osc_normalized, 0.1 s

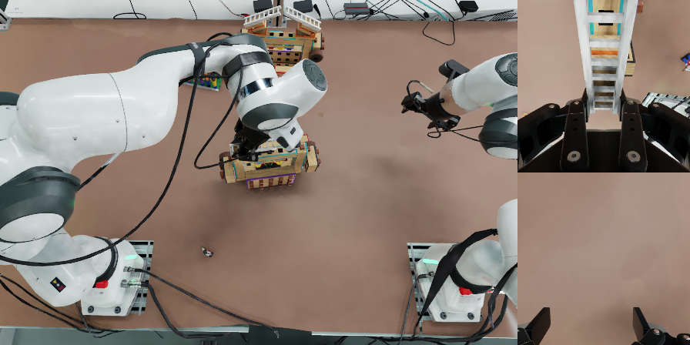R 419 -410 201, 25 5 -97, -49 -86 -17, 88. L 291 131 251, -7 49 -87, -99 -16 -2, 32. Camera -49 58 1044, 33 1 -95, 1 -100 -1

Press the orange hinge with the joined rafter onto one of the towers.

[0.000, 0.000, 0.000, 0.000, 0.000, 0.000, -1.00, -0.006, 0.002, 0.001, -0.020, -0.033, 0.003, 1.00]
